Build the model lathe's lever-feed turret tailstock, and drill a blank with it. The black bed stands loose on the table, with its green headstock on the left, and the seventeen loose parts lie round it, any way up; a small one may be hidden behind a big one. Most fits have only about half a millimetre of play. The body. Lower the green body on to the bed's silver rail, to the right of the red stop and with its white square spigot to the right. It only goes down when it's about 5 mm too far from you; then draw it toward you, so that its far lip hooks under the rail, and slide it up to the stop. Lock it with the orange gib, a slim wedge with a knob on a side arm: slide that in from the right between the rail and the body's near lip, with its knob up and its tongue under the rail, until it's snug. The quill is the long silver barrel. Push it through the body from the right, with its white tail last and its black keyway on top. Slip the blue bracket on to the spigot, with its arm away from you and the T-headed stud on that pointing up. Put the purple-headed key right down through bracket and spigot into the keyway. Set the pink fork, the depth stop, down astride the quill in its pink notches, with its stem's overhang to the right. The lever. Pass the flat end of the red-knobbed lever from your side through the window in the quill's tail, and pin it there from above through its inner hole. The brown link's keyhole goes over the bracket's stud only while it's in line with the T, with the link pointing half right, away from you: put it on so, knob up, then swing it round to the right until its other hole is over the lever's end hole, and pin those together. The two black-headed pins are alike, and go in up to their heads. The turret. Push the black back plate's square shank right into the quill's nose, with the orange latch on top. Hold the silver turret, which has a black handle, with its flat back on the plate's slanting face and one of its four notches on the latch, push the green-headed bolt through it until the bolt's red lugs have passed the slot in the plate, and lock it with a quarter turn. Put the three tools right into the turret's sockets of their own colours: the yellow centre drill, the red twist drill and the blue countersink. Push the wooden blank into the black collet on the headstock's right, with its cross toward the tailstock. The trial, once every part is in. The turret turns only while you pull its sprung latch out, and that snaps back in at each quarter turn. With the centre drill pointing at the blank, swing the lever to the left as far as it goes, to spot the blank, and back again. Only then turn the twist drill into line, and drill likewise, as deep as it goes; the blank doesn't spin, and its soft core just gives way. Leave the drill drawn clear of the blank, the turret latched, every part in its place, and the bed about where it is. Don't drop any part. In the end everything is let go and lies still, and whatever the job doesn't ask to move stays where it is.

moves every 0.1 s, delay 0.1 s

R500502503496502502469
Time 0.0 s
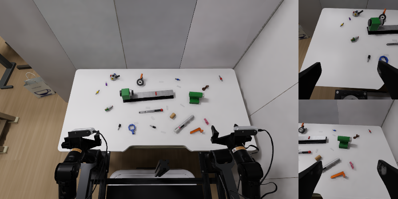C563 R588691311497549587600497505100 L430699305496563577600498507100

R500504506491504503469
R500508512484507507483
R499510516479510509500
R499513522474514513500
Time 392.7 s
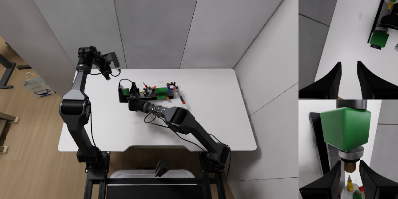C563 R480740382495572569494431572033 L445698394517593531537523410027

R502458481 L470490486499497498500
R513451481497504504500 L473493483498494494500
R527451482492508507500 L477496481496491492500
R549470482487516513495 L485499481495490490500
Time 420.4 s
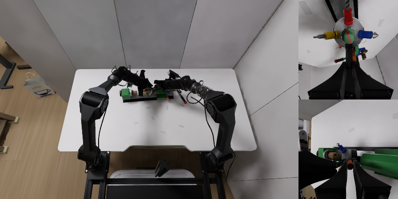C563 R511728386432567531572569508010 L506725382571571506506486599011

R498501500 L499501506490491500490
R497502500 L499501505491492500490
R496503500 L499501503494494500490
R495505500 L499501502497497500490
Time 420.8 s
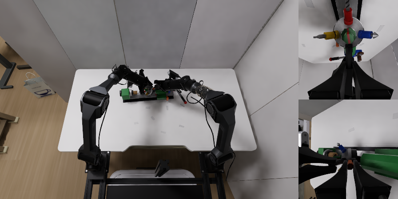C563 R511728386432567531572569509010 L506724384570571506495497600011

R495504500
R496504501
R497504501
R497504501
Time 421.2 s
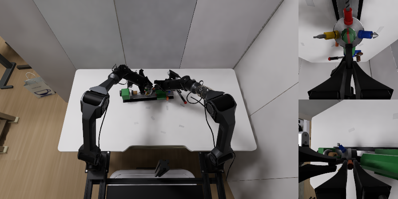C563 R511728386432567531572569509010 L506724384570571506493499600011

R497504501
R497504501
R497504501
R497503501
R498503501
R499502501
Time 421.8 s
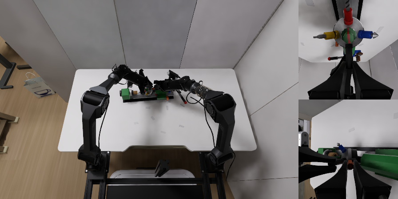C563 R511729386432567531572569509010 L506724384570571506492499600011

hold
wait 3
R500500500500500500514 L499501500500500500514
R500500500500500500510 L500501500500500500510
R500500500500500500506 L499501500500500500507
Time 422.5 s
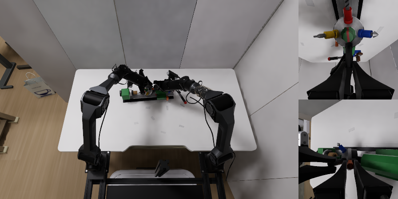C563 R510729386432567531572569509016 L506725384570571506492500600015

hold
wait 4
R507494497 L493492500
R513488494 L486485499
R526485487499500496500 L475477493503503502500
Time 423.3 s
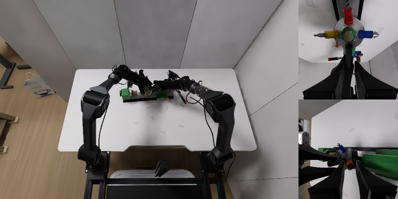C563 R511728386432567531572569509020 L506725384570571506492500600018

R537485481498500492500 L465471487506505504500
R553495473497501480500 L455473474514514510500
R564505468497502471500 L450478463521522515500
R571512465500504465508 L447483456525527519500
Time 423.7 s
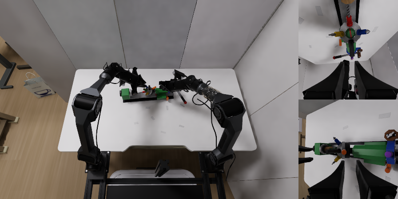C563 R522724380441575531580559510020 L494716380567574508500490600018

R574515465502505463508 L447485455526529520500
R574517466506504463500 L448486455526529521500
R572517468509503464500 L448486456526529521500
R554525478509502474500 L448487458525529522500
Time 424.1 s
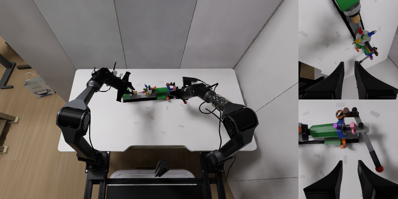C563 R547728368478591535597521509027 L478710365553584512534466588018

R536532488507501483500 L449487459525528522500
R517532499504500492500 L449488460525528523500
R505531505502500497500 L449488460525527524500
R501524506 L450488460525526526500
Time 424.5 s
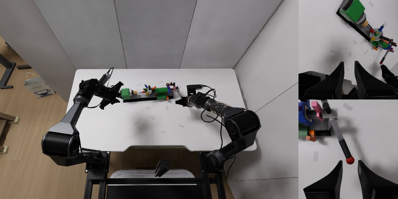C563 R559737364496591542600500509027 L462705350537590522568458560018

R501519505 L450487461525525527500
R502512502 L450487463525522528500
R502507499 L450487464526521529500
R503504498 L456489468523516528500
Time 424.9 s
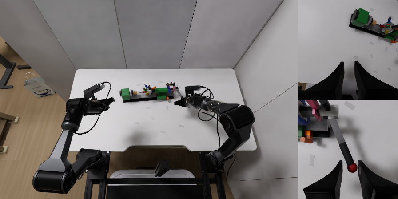C563 R558742366496590543600500510027 L446700336520589540591468527018

R503504498 L461490472520513527500
R503503498 L469492479516508522500
R503503498 L475493484513506518500
R503503498 L482494489510504513500
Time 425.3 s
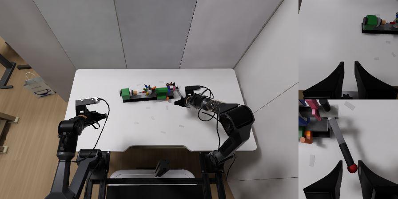C563 R558742367496590543600500510027 L435697326503582558599490509018

R503503498 L486495493507503510500
R502502499 L492497497504501507500
L497498499503501503500
L498498500
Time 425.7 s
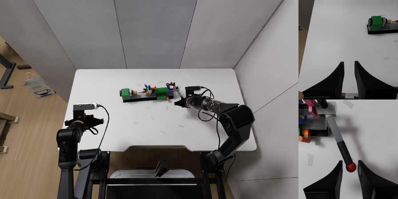C563 R559743366496591542600500509027 L431696324497578563600499505018

L497498501
L499498502
L500498502
L500498501
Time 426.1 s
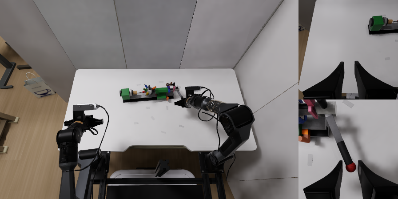C563 R559743366497591542600500509027 L430696324497577563600500505018

hold
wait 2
R497499499
R495499498
R490499496
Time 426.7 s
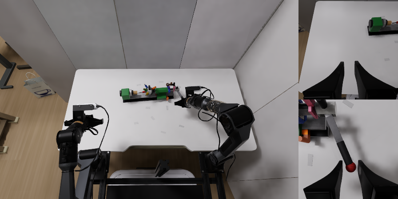C563 R559743366497591542600500508027 L431696324497577564600500505018

R486498495
R482498493
R480497493
R480497495
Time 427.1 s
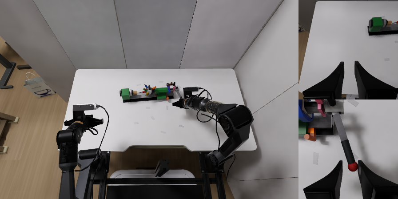C563 R555743365496591542600501508027 L430696324497577564600500505018

R481497496
R484497498
R486497499
R490498500
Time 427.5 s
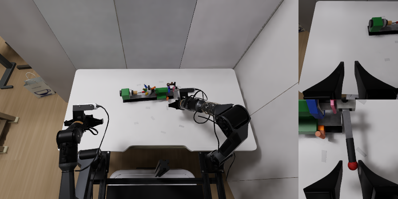C563 R549743363497591542600500508027 L430696324497577564600500505018

R492498500
R494497501
R495497501
R496497501
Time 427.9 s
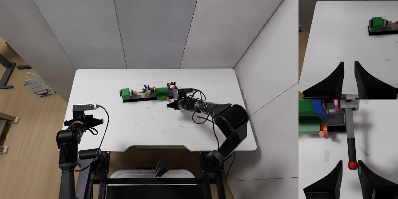C563 R548743362497591542600500508027 L430696324497577564600500505018

R497497501
R497497501
R497497501
R497498501
R498499501
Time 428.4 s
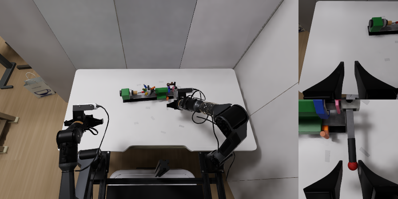C563 R547743363497591542600500508027 L430696324497577564600500505018

hold
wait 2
R498500499
R496500499
R494500499
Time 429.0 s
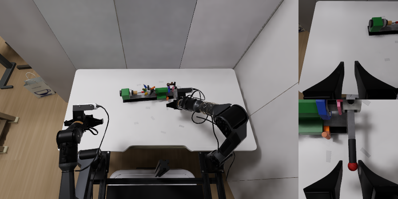C563 R546742363497591542600499508027 L430696324497577564600500505018

R493500499
R495500500
R494500500
R493500500
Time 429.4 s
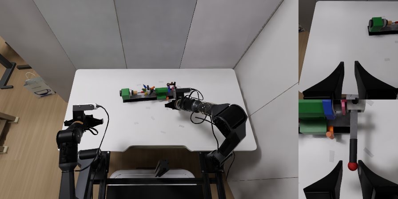C563 R544742362497591542600499509027 L430696324497577564600500505018

R495500499
R494500500
R493500500
R495500500
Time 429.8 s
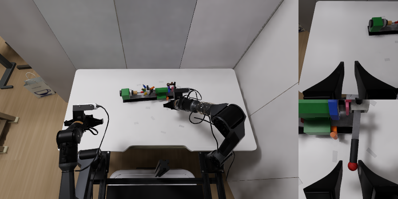C563 R542742362497590542600500509027 L430696324497577564600500505018

R495500499499500501500
R494500500
R494500500
R493500499
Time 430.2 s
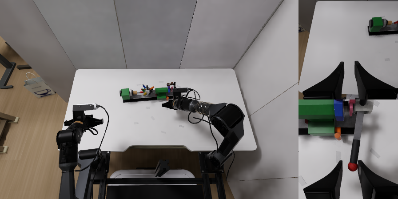C563 R540742363496591542600501508027 L430696324497577564600500505018

R493501499
R495501499
R494501499
R493500500
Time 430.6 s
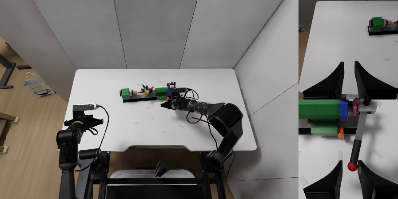C563 R538742363497591542600500509027 L430696324497577564600500505018

R493500500
R492500500
R491500500
R493500500
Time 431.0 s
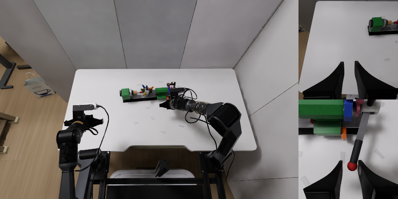C563 R537742363497591542600499509027 L430696324497577564600500505018

R493500500
R492499500
R493499500
R492499501
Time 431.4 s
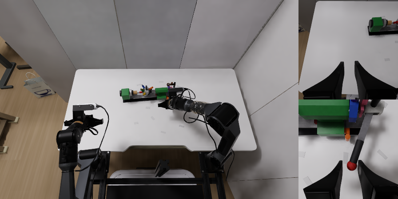C563 R534742363497591542600499509027 L430696324497577564600500505018

R491500501
R493500501
R492500501
R491499501
